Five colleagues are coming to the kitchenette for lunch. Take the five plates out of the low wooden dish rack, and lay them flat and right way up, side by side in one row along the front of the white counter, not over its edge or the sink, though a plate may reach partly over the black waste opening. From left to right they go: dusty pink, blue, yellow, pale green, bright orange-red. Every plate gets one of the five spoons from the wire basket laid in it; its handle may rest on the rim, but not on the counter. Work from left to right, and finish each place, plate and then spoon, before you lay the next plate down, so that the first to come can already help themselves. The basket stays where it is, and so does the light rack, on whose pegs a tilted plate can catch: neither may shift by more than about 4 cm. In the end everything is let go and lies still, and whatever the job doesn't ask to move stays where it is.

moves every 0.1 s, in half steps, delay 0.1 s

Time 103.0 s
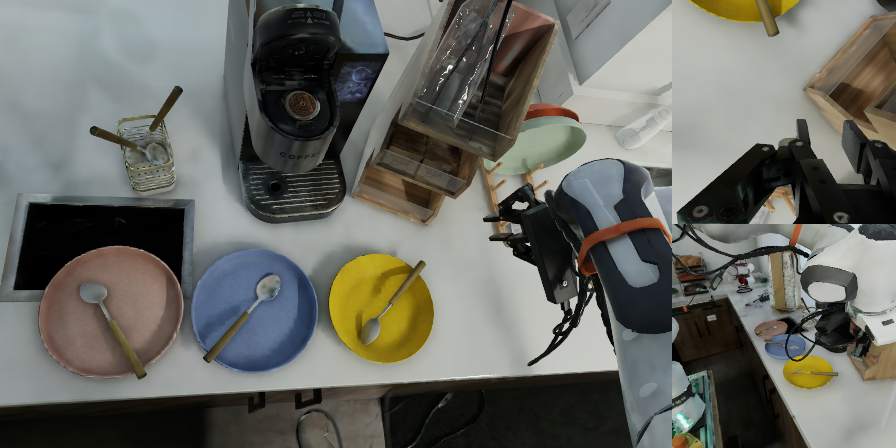C563 R615671335473590535457456579030e573575216

R658456621540540524493
R660462626541540521500
R660466634541538521500
R659470641543538520500
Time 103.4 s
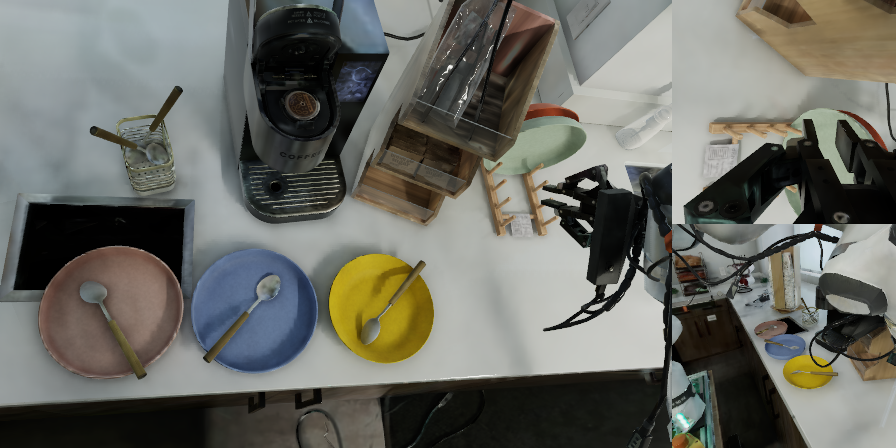C563 R637660348472575560483434573022e580580222

R642484650542536518500
R626500655538536516500
R589524641530528509500
R559542625521522505500
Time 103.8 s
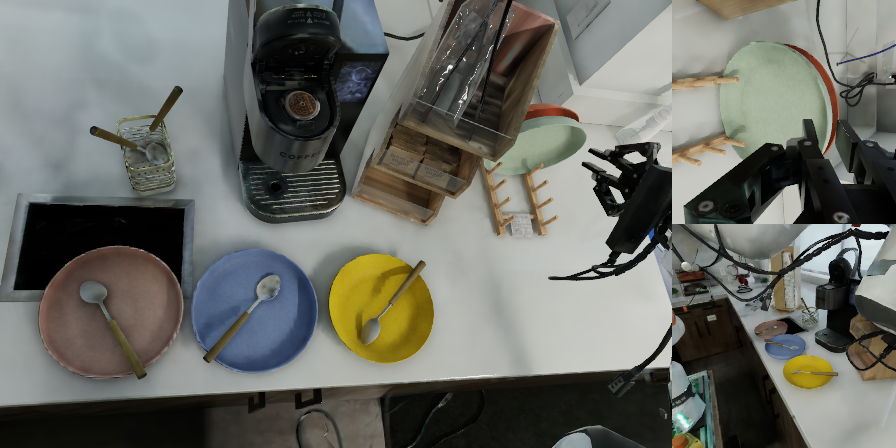C563 R654653365477557579504419559022e588589231

R538540591513514502500
R530532559506508499500
R528520535504506498500
R529514523503506496500
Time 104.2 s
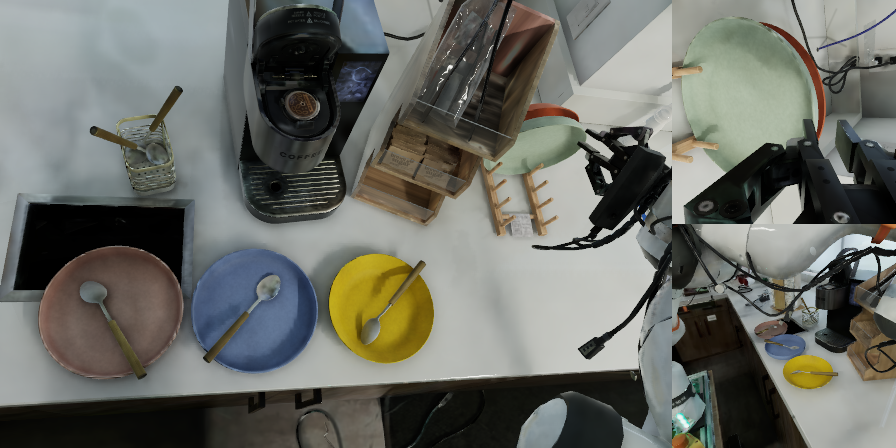C563 R657657377480551584509416553022e592597238

R526514518502506499500
R523518517502506499500
R517522514
R511518512
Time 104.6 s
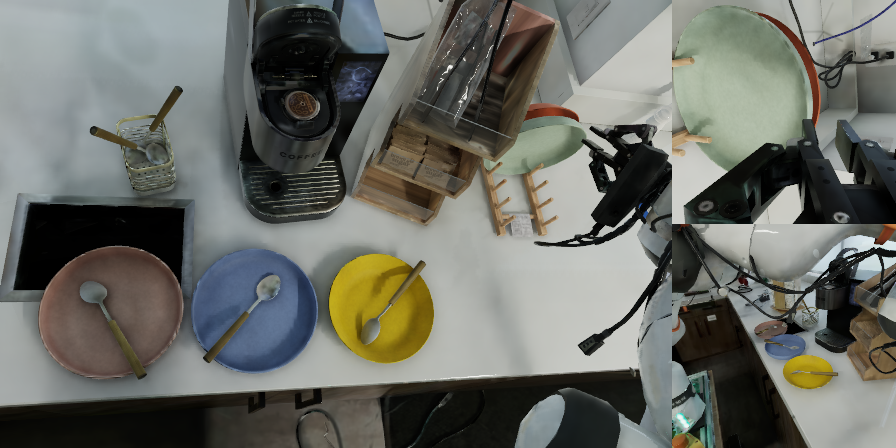C563 R659657378481550584509415552022e593599239

R506510506
hold
R500494500
R499494498
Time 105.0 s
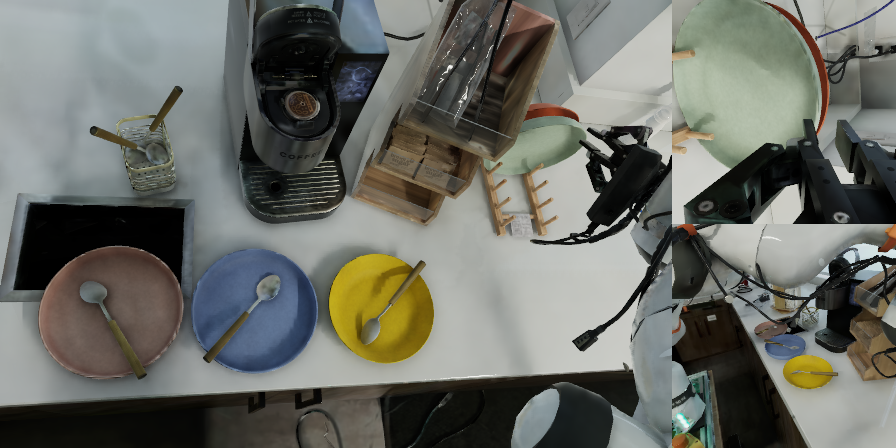C563 R661659379482550585510415552022e594601240

R496496497
R495500496
R495500496
R497500495
R497500495
R497500495
R497500495
R497500495
R497500495
R497500495
R497500495
R497500495
R498498496
